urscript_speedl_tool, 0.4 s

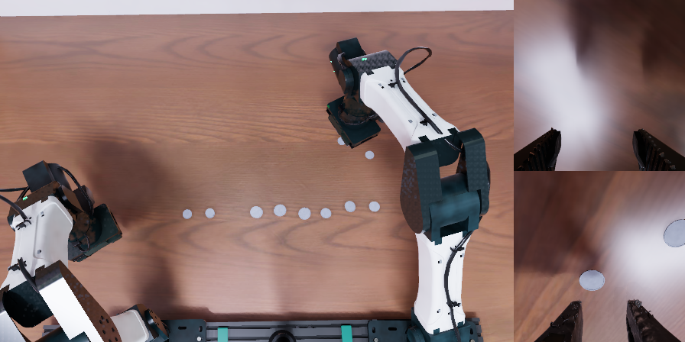R 163 864 383, 0 100 -3, 47 -2 -88, 29. L -337 850 157, 1 100 -1, 86 0 52, 38. Camera 906, -4 94 33, 100 4 0

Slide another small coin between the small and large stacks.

speedl(in_tool([0.020, 0.001, 0.051, -0.02, 0.02, 0.13]), a=5) # right
rq_move(180) # right
speedl(in_tool([0.000, 0.000, 0.000, 0.00, 0.00, 0.00]), a=5) # left
rq_move(150) # left
